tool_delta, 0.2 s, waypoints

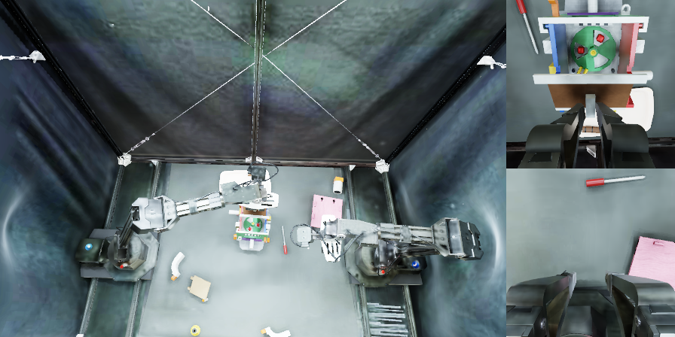R 280 1083 233, 1 100 0, 2 0 100, 32. L 28 1053 361, 3 98 18, -100 2 8, 10. Camera 1254, 2 90 44, 100 -2 0

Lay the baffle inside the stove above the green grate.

R500500500500500500501 L494501499503499499490
